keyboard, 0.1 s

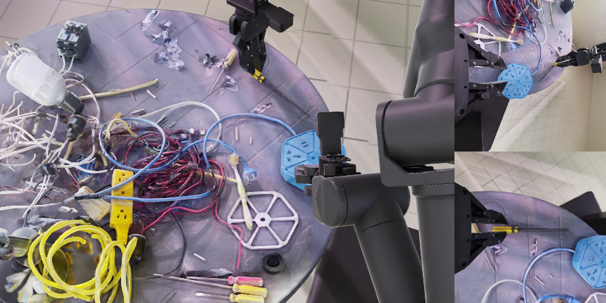R 66 1165 1108, 13 98 -14, -73 0 -68, 18. L 176 1085 753, -5 75 66, 100 1 7, 33. Camera 1192, 0 80 59, 100 0 0

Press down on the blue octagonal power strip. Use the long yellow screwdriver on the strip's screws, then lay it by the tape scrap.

R> f3 x18 L> x1
